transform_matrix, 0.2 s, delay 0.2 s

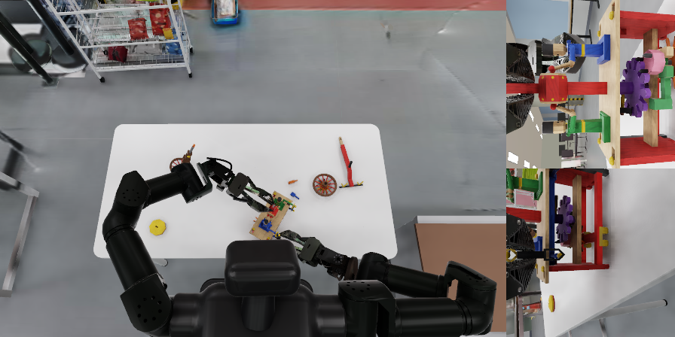R 251 -80 135, 44 73 -53, -86 51 -1, 8. L 341 -47 207, -48 -84 -25, 87 -50 1, 12. Camera 29 1 1346, 37 1 -93, 1 -100 -1
right matrix: -0.260 -0.861 0.436 0.251 -0.461 0.508 0.728 -0.080 -0.848 -0.012 -0.530 0.135; gripper: 0.008
left matrix: 0.132 0.867 -0.481 0.341 0.218 -0.498 -0.839 -0.047 -0.967 0.006 -0.255 0.207; gripper: 0.012

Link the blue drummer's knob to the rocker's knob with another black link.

right matrix: -0.263 -0.861 0.435 0.250 -0.461 0.508 0.728 -0.080 -0.848 -0.009 -0.530 0.130; gripper: 0.000
left matrix: 0.132 0.867 -0.481 0.341 0.218 -0.499 -0.839 -0.046 -0.967 0.006 -0.255 0.207; gripper: 0.000
